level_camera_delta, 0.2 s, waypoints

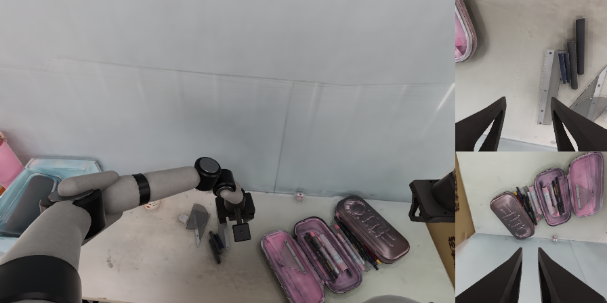R 366 472 291, -1 98 20, -100 -1 -1, 17. L 10 720 430, 1 100 -1, -99 1 -17, 51. Camera 792, -1 70 71, 100 2 0

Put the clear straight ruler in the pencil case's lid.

R500500500500500500500 L479499513500501500501
